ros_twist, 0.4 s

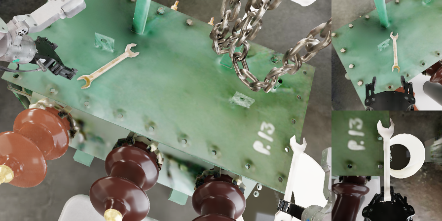R 312 -330 29, 26 -1 -97, -3 -100 0, 16. L 448 279 103, 40 -26 -88, -54 -84 0, 69. Camera 142 49 849, 34 -4 -94, 30 -94 14

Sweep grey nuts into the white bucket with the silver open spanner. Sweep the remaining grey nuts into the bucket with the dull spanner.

right_twist: {linear: {x: 0.002, y: 0.000, z: 0.001}, angular: {x: 0.00, y: -0.01, z: 0.00}}
right_gripper: {position: 0.000}
left_twist: {linear: {x: 0.000, y: 0.000, z: 0.000}, angular: {x: 0.00, y: 0.00, z: 0.00}}
left_gripper: {position: 0.070}
